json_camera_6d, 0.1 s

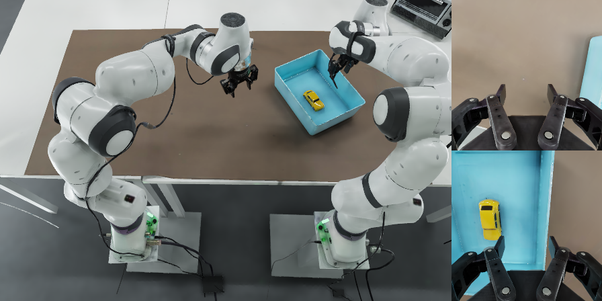R 462 -311 1281, -3 46 89, 89 -40 23, 68. L 57 -225 1187, 11 41 90, 89 -45 9, 65. Camera 1152, -1 -44 -90
{"right": {"position": [0.462, -0.311, 1.281], "rotation": [-0.462, -0.794, 0.395, 0.887, -0.400, 0.231], "gripper": 0.068}, "left": {"position": [0.057, -0.225, 1.187], "rotation": [-0.445, -0.793, 0.416, 0.889, -0.449, 0.094], "gripper": 0.065}}

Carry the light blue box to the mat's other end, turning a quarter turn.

{"right": {"position": [0.474, -0.326, 1.284], "rotation": [-0.454, -0.798, 0.397, 0.888, -0.368, 0.276], "gripper": 0.068}, "left": {"position": [0.065, -0.229, 1.188], "rotation": [-0.454, -0.799, 0.394, 0.885, -0.457, 0.093], "gripper": 0.064}}
